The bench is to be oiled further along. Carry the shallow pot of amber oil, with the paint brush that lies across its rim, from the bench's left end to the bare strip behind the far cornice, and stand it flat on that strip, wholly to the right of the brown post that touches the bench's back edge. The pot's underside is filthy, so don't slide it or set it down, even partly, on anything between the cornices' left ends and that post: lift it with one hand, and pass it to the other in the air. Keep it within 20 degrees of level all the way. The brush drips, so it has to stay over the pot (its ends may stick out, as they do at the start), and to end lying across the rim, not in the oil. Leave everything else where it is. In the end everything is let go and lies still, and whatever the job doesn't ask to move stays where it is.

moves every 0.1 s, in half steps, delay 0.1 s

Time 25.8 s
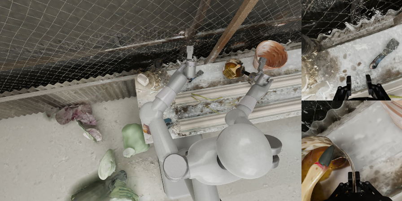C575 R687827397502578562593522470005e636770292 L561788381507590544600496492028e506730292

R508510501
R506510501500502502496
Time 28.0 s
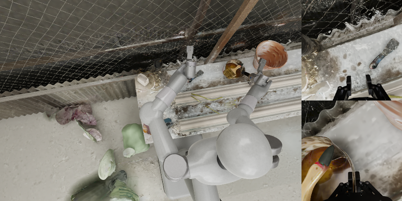C575 R689832398503578563592523468005e639769293 L561788381507590544600496492028e506730292

R500502500502500500530
R500502500502500500530
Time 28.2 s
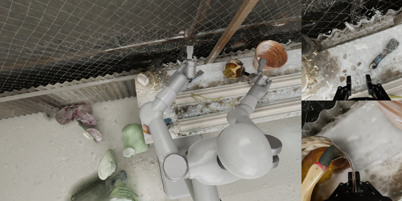C575 R689831398503577563592523468010e639769293 L561788381507590544600496492028e506730292

R500504496500500500522
R498504496498500500505
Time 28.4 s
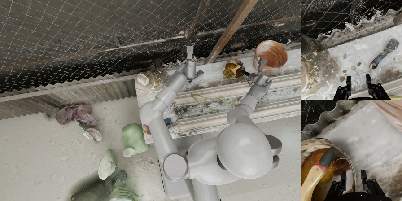C575 R689831398503577563592523468033e639769293 L561788381507590544600496492028e506730292

R498504498
hold
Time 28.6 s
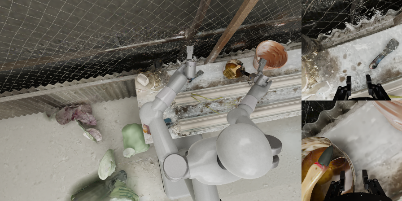C575 R689832398503578563592523468033e639769293 L561788381507590544600496492028e506730292

hold
R499486486
R498470474
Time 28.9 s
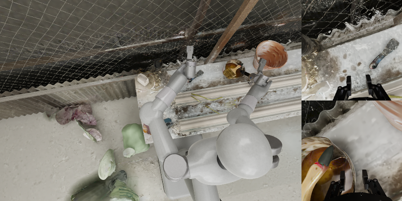C575 R689831397502578563592523468033e638770293 L561788381507590544600496492028e506730292

R498446456
R497428442
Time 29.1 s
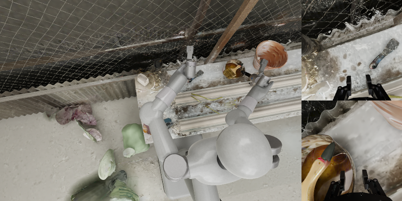C575 R688825393502578563592524468033e636772290 L561788381507590544600496492028e506730292

R499430442
R501438446
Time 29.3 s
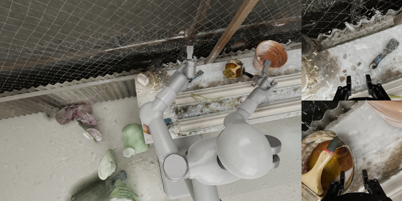C575 R688818387502578563592524468033e635775286 L561788381507590544600496492028e506730292

R501466468
R503490490
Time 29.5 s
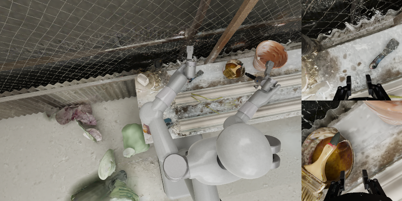C575 R688813383503578563592523468033e635777283 L561788381507590544600496492028e506730292

hold
hold
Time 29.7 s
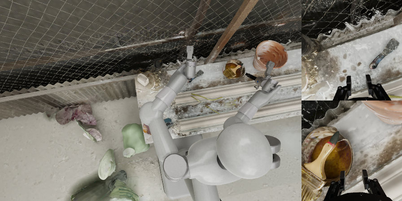C575 R688814383503578563592523468033e635777283 L561788381507590544600496492028e506730292

hold
hold
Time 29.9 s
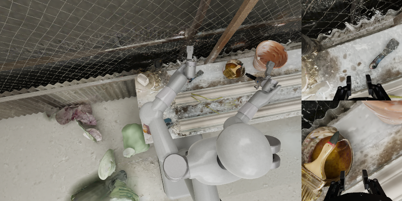C575 R688814383503578563592523468033e635777283 L561788381507590544600496492028e506730292

hold
hold
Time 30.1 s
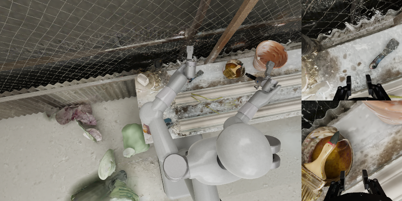C575 R688813383503578563592523468033e635777283 L561788381507590544600496492028e506730292

hold
hold
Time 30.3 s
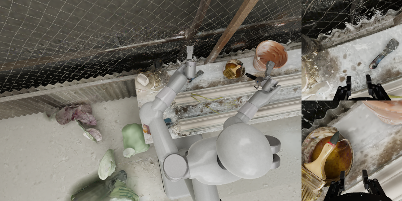C575 R688813383503578563592523468033e635777283 L561788381507590544600496492028e506730292

hold
hold
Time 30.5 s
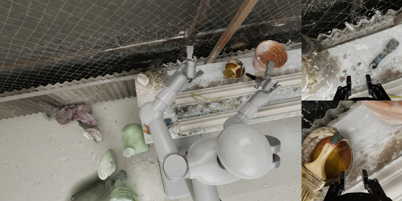C575 R688813383503578563592523468033e635777283 L561788381507590544600496492028e506730292

hold
hold
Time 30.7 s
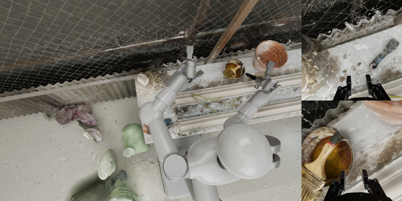C575 R688813383503578563592523468033e635777283 L561788381507590544600496492028e506730292

done
